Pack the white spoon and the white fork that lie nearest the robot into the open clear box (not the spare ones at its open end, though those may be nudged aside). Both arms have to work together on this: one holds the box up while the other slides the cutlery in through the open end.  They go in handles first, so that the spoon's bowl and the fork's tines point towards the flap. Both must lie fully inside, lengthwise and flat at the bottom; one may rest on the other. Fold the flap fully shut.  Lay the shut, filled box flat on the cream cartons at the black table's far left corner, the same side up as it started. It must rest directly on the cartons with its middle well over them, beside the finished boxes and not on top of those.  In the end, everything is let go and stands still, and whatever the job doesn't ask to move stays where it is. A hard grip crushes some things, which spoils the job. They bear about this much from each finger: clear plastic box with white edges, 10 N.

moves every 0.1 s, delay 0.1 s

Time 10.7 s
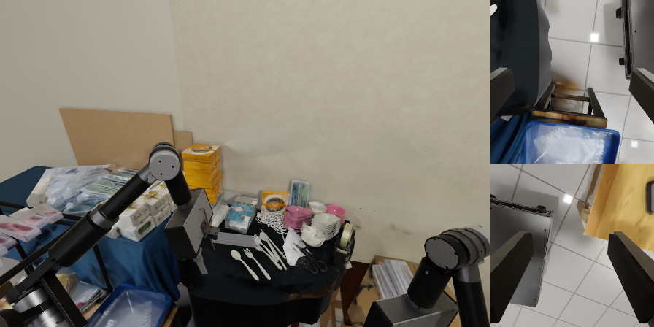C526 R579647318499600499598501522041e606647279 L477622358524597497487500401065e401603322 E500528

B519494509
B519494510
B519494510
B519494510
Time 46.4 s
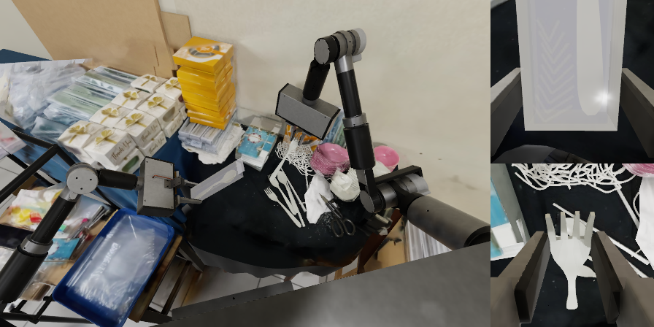C555 R540638373498600506577505436022e578626317 L466661339575564518520504402047e376640248 E488557

R519487507499522506500e496499499 L520522523501491510500
R518487507499522506500e495498499 L520521523501491510500
R514489505499521507500 L518516518501493508500
R512491504500521507500 L514512514501495507500
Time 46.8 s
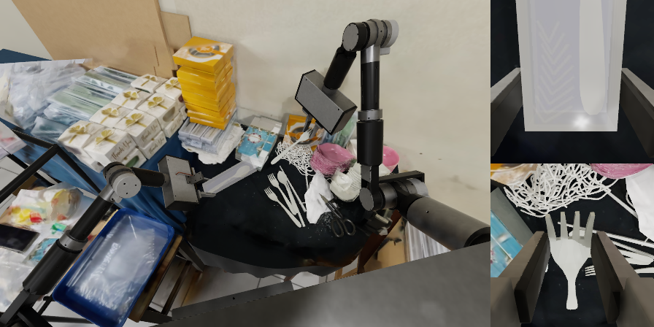C555 R549632377491599507547510412022e577625317 L474671350559575530533511406047e387641252 E488557

R499499499500512504500 L507506507500498503500
R487506495500503501500 L503500501
R490504496
R496501499
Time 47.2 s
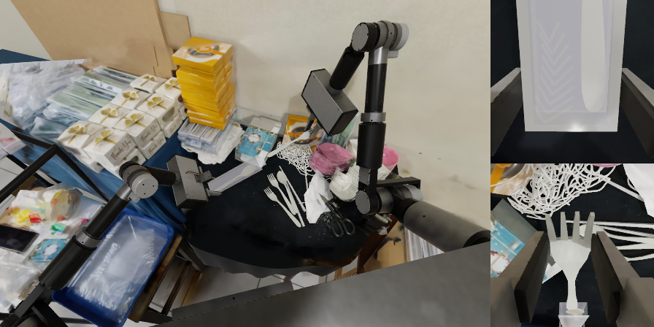C555 R547633375488599507537511408022e575626315 L476673352557577531535511407047e391641254 E488557

hold
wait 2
R499501497500502500500
R498504495
R491506494500501500500
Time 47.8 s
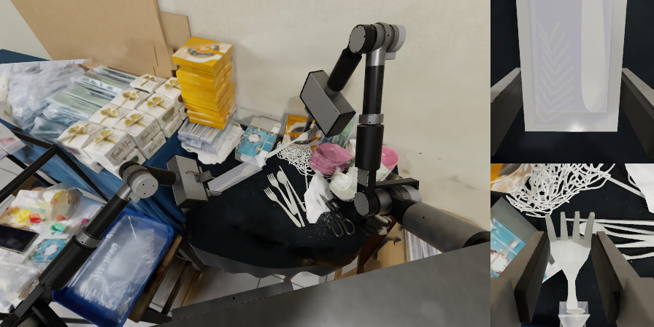C555 R547634374489599508535511407022e574627314 L476673352557577531535511407047e391641254 E488557

R486508493
R482509493
R481509493
R476511492
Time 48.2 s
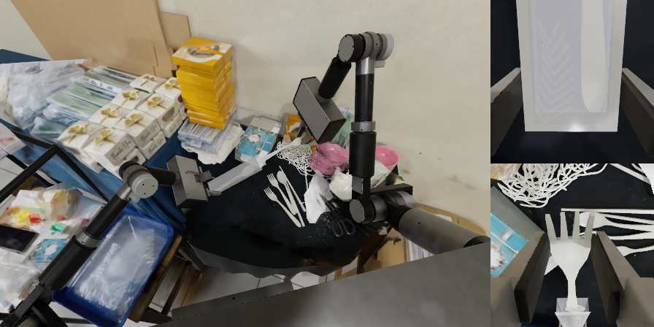C555 R541636372489599508534512407022e571629311 L476673352557577531535511407047e391641254 E488557

R472514491
R470516490
R471516490
R471515489
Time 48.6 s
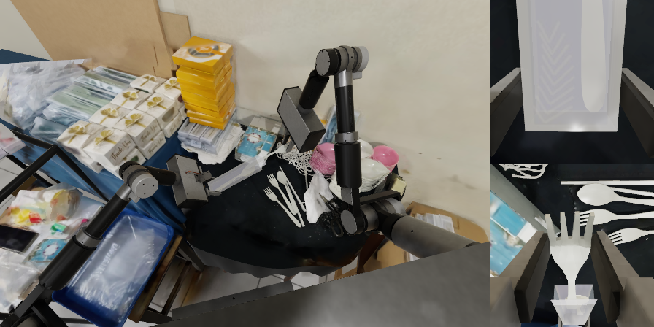C555 R530642369489599509534512407022e565631305 L476673352557577531535511407047e391641254 E488557

R470515490
R475513492
R481509493
R491504496500501501515e501501499
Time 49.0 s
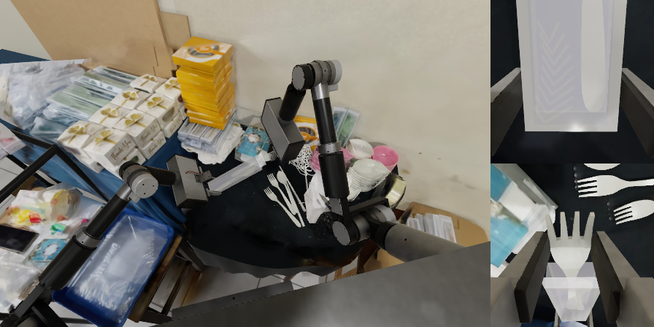C555 R519648365489599509534512407022e560632300 L476673352557577531535511407047e391641254 E488557

R497501498500501501515e505501502
R501501500500500499505
hold
hold
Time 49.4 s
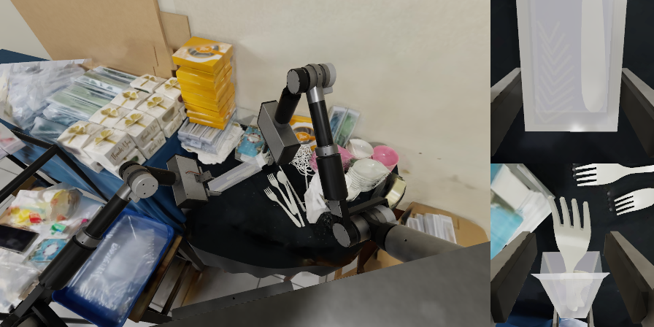C555 R517649364488599508534512407037e560632300 L476673352557577530535511407047e391641254 E488557

hold
R504493501498498506500
R508487502496497511500
R506480501496498509500 L501499500501500498500
R500473497497499507500 L501498500502500495500
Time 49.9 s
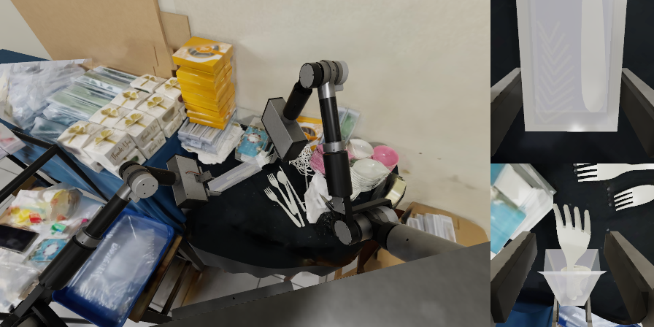C555 R520645365478598503535511407037e561631302 L477672352558576531534512407047e391641254 E488557

R495467496499500505495 L500497500503501493500
R492465494499500504495e494486516 L499496500503501491500
R487469493500499503492e493487514 L499496500504501490500
R484474493500499501492 L499496500504501490500
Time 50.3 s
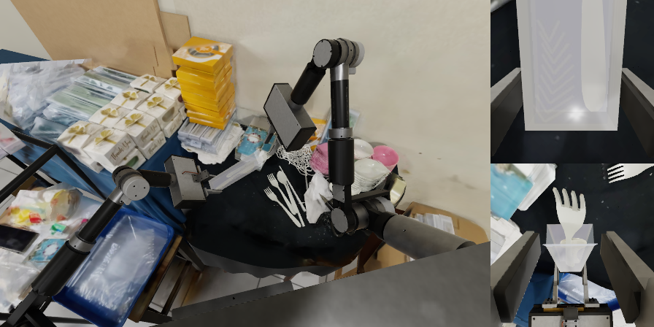C555 R517633363472596501535512407031e558627306 L477670352566568533534513407047e389642250 E488557

R481476491500500501492 L499495500504501489500
R479476491500500501492 L499494500504501488500
R478479491500500501492 L499496500504501489500
R478480491500499501492e492488508 L499496500504501489500
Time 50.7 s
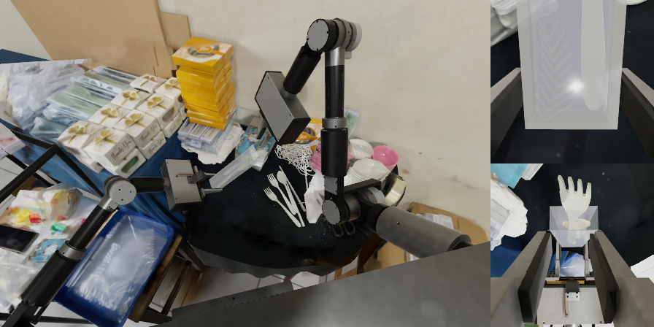C555 R508621359470595502535513407017e552622309 L478667352578551536534513407047e385644244 E488557

R479483490499499502492e496491508 L498496500503501490500
R481486492499499503494 L498496501503501491500
R483491494499499503495 L499497501503500493500
R485494494499500503495 L498498501502500494500
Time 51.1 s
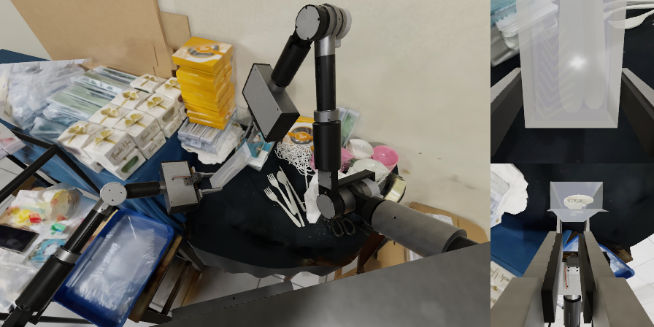C555 R500616355467594500535512407004e549619311 L478666352585539536534513407047e384645242 E488557

R490499496e504500503 L499499500501500497500
R494502498e510501506 L499499501
R500502500
hold
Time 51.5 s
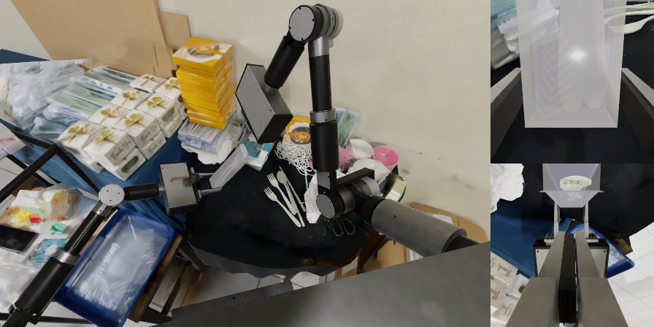C555 R497616353465594499535512407000e549618311 L478666352586537536534513407047e384645241 E488557

hold
hold
R498507500
R496514500
R496521500
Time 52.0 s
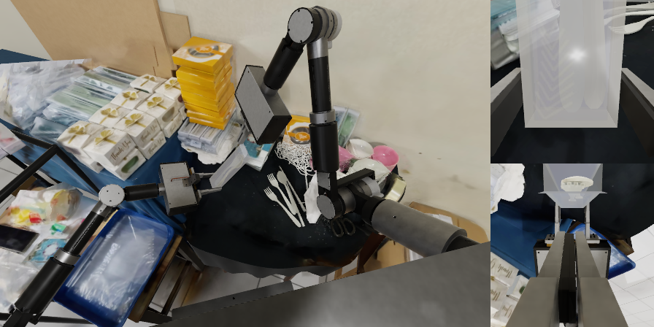C555 R496617353465593499535512407000e550619310 L478666352586536536534513407047e384645241 E488557

R497525501500499500500e515512496
R506518504e520510503
R516510507
R515507507
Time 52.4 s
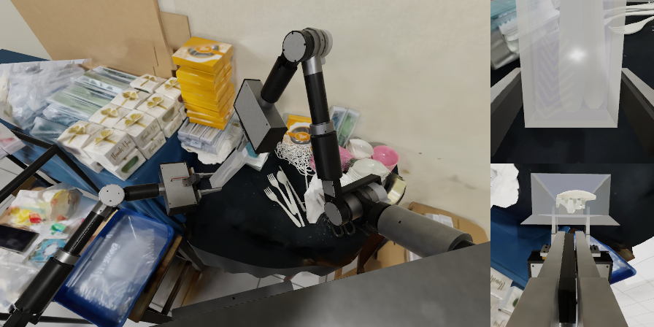C555 R496625354465594499536513408000e555624309 L478666352586536536534513407047e384645241 E488557

R513508506
R508510504
R504511503
R501508501e510503502
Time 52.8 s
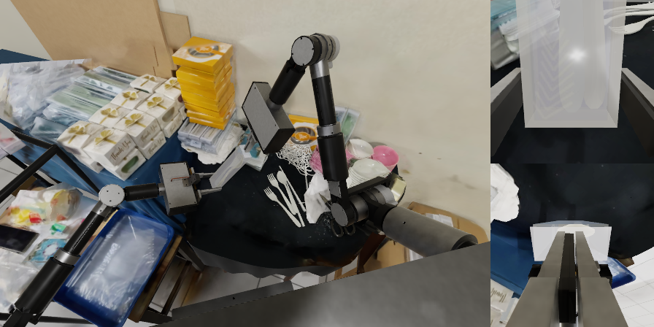C555 R501629357465594499536512407000e559626309 L478666352586536536534513407047e384645241 E488557

R499505500e509501503
R500502500
hold
hold
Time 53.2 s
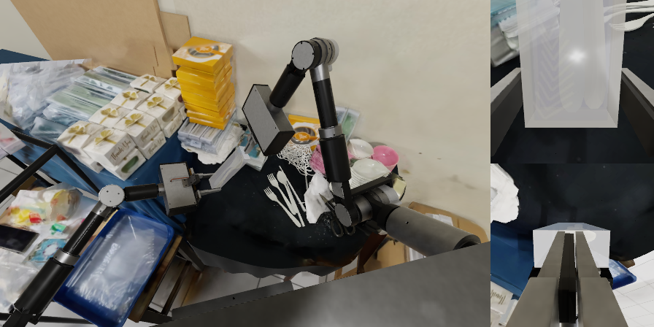C555 R501631357465594499536512407000e562627310 L477666352585537536534513407047e384645240 E488557

hold
R506493502
R512486503
R525483507501500499500
R535484510502500499500
R542494514504500499500 L503497502497498503500
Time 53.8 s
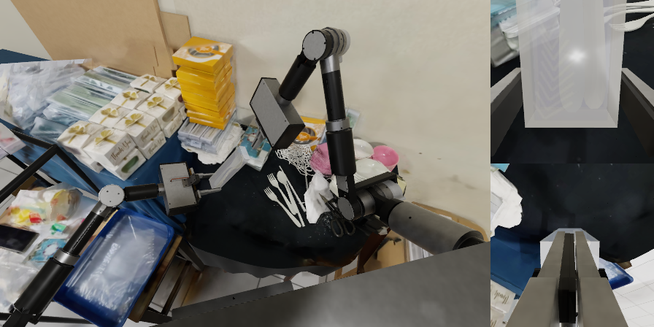C555 R508626359466594499536512407000e565625313 L477666352585537537534513407047e384645241 E488557

R545503515505500498500 L505494503494495507500
R547507514505500497500 L510488504491493511500
R547507514505500498500 L514485506489491514500
R548508514505500498500 L515481508489491515500
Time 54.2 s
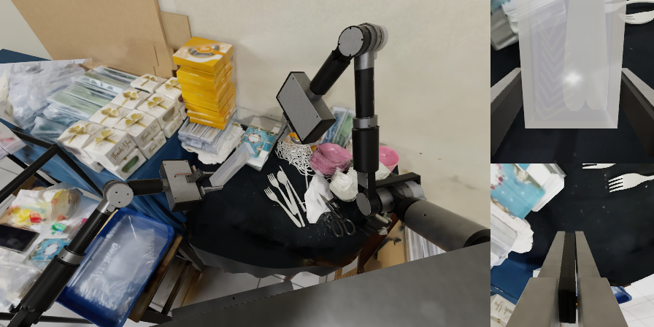C555 R529627365469595506537519409000e580627315 L479664354574555539544505410047e390644246 E488557

R548508514505500498500 L515482507488491514500
R539506511504501498500 L513483510488490513500
R530505508503501498500e517504495 L512486511489489513500
R515502505e506502496 L508489514489487512500e519476542
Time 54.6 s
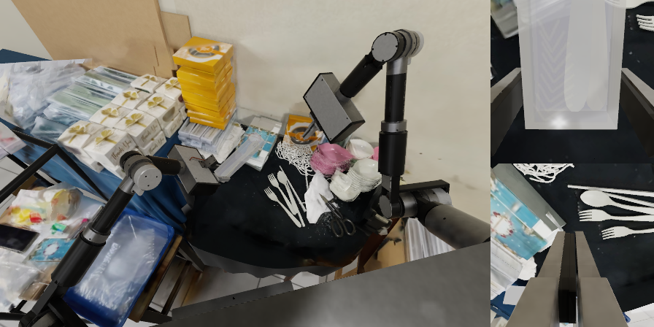C555 R546630370471595512538523410000e591630314 L484658358553576537557499418047e402639260 E488557

R504500501 L506491515489486511500e513472544
L501494518489486510500
L500496519490485509500
L498499520490483508500e513468535
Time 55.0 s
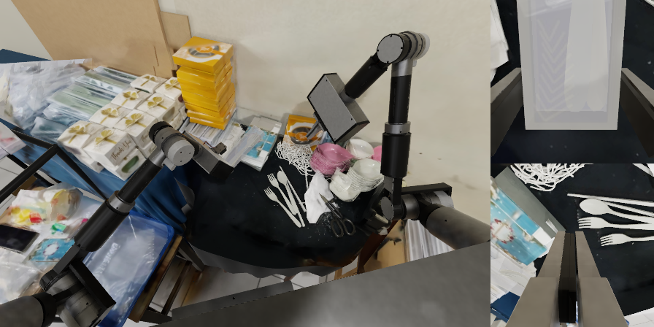C555 R547630370471595512538523410000e592630314 L484657363535588532572496431047e410629274 E488557

L496501521490482508500e507464536
L492505524491482509500
L494507525491483508500
L496515523492486505500e512463526
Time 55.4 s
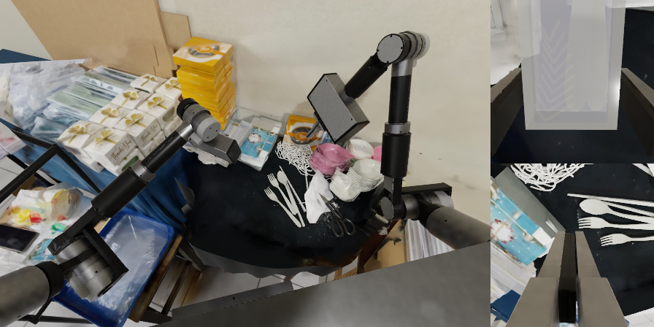C555 R547630370471595512538523410000e592630314 L482660372516596525589497454047e416616287 E488557

L497520523495490504500e506465524
L494524519498495504500
L499524513
L500519506
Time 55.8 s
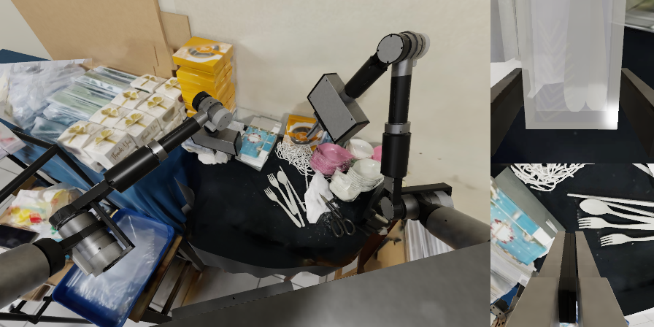C555 R547630370471595512538523410000e592630314 L480670380508598520594499466047e420605295 E488557

L498513502e495494505
L499508501e493494505
L496506503
L498503501
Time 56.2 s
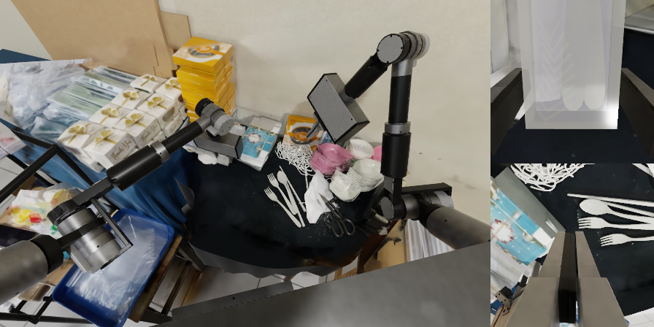C555 R547630370471595512538523410000e592630314 L481674381508598520594499466047e420604296 E488557

hold
hold
hold
L500500500500500500514
L500500500500500500510
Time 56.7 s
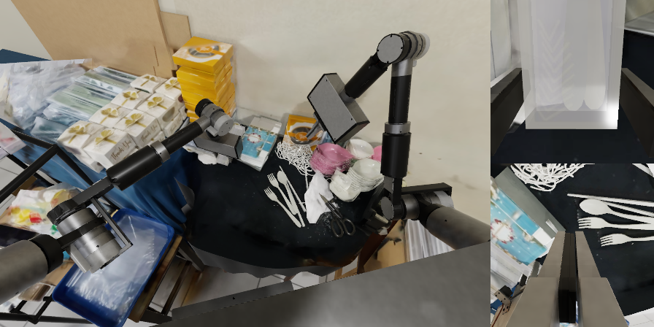C555 R547630370471595512538523410000e592630314 L480675382508598520594499466051e420603296 E488557

hold
hold
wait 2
L500492498
L499484497
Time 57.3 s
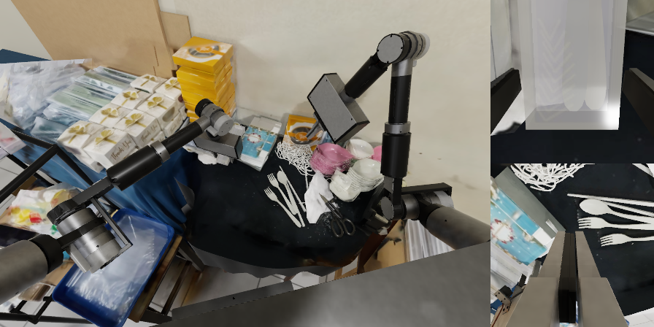C555 R547630370471595512538523410000e592630314 L480674382508598520594499466057e420604296 E488557

L496473489
L492466482
L490464473
L488464466
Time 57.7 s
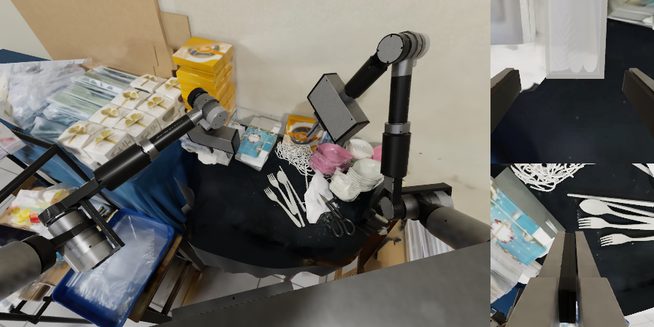C555 R547630370471595512538523410000e592630314 L478661376508597521594500466057e415605295 E488557

L489472471
L492479479e484504498
L496489489e491500500
L498497498
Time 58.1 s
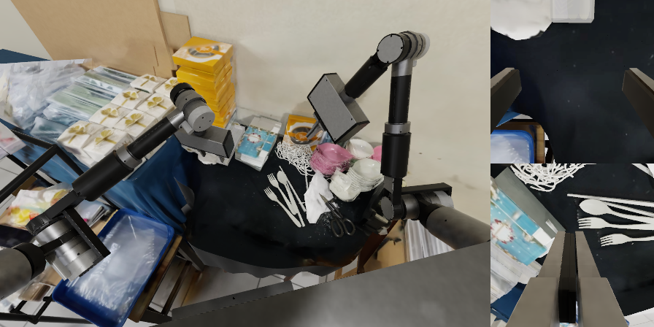C555 R547630370471595512538523410000e592630314 L474651364508598520594499465057e407610293 E488557

hold
hold
hold
hold
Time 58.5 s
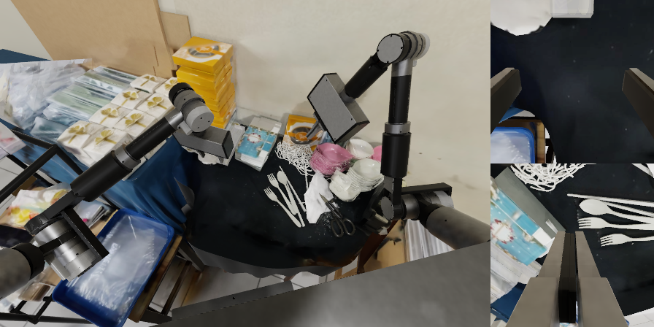C555 R547630370471595512538523410000e592630314 L474651364508598520594499466057e407610293 E488557

hold
hold
hold
hold
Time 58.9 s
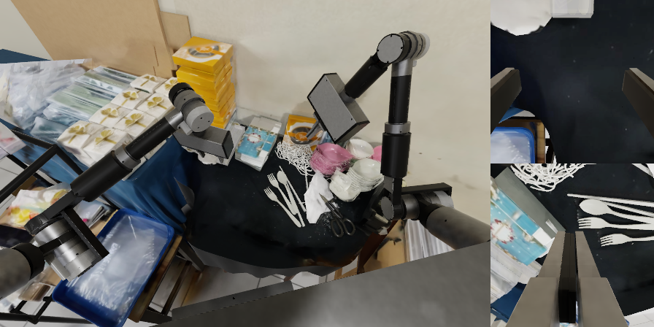C555 R547630370471595512538523410000e592630314 L474651364508598520594499466057e407610293 E488557

hold
hold
hold
hold
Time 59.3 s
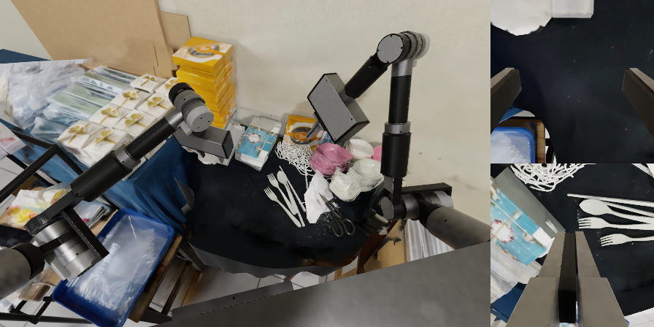C555 R547630370471595512538523410000e592630314 L474651364508598520594499466057e407610293 E488557

done
